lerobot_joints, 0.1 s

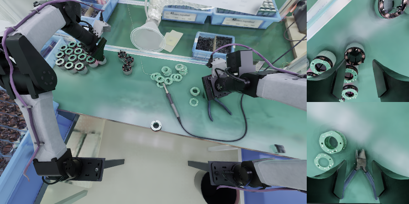R joints 9 93 47 -16 -7 -11, 328 -244 26, 46 19 -87, 37 -93 -1, 52. L joints 2 140 128 -62 19 47, 519 300 62, 27 -32 -91, -73 -68 2, 54. Camera 52 1 556, 39 3 -92, 3 -100 -2
{"right_j1.pos": 9.0, "right_j2.pos": 92.7, "right_j3.pos": 47.2, "right_j4.pos": -15.7, "right_j5.pos": -6.5, "right_j6.pos": -10.6, "right_grip.pos": 60, "left_j1.pos": 2.5, "left_j2.pos": 139.9, "left_j3.pos": 127.7, "left_j4.pos": -61.8, "left_j5.pos": 19.3, "left_j6.pos": 46.8, "left_grip.pos": 62}

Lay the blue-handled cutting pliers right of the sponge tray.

{"right_j1.pos": 8.9, "right_j2.pos": 93.4, "right_j3.pos": 46.4, "right_j4.pos": -14.3, "right_j5.pos": -5.1, "right_j6.pos": -9.3, "right_grip.pos": 59, "left_j1.pos": 2.8, "left_j2.pos": 141.1, "left_j3.pos": 125.2, "left_j4.pos": -57.4, "left_j5.pos": 19.3, "left_j6.pos": 46.6, "left_grip.pos": 62}
